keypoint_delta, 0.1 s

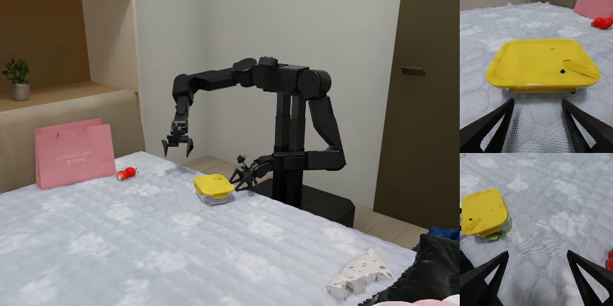R -253 692 1875, -5 65 -76, -100 1 7, 99. L 20 782 1719, -81 49 -31, -35 1 94, 79. Camera 818, 0 34 94, 100 0 0

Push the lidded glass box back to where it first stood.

R500500500503501499494500502 L481501496498499508500502499
